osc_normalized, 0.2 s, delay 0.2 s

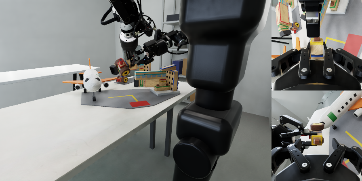R 360 -6 224, 45 81 -38, 45 -57 -69, 81. L 367 31 213, 43 -56 -71, -78 17 -60, 31. Camera -131 587 296, 62 -73 -29, -77 -64 0

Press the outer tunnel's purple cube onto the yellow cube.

[0.066, -0.104, 0.001, -0.107, -0.052, 0.050, -1.00, 0.000, 0.000, 0.000, 0.000, 0.000, 0.000, 1.00]
